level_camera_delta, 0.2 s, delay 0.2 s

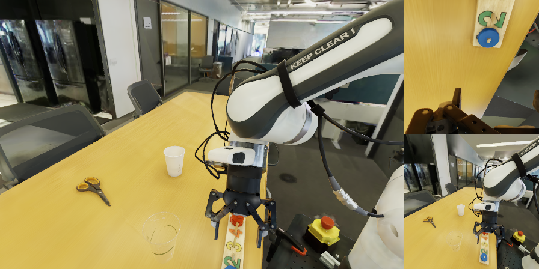R 92 398 284, -9 87 -49, 98 0 -19, 84. Camera 532, 2 44 90, 100 -4 0

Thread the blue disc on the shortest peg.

done
